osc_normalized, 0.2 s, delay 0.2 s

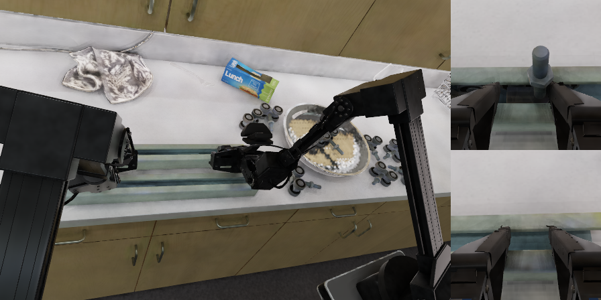R 485 -222 51, 84 -12 -53, -14 -99 0, 33. L 531 102 54, 80 -12 -59, -15 -99 -1, 40. Camera 29 193 710, 51 -46 -73, -37 -88 30

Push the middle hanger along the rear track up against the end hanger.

[-0.005, 0.000, 0.002, 0.002, 0.009, -0.006, -0.03, -0.001, -0.002, 0.005, 0.000, 0.000, 0.000, -0.23]
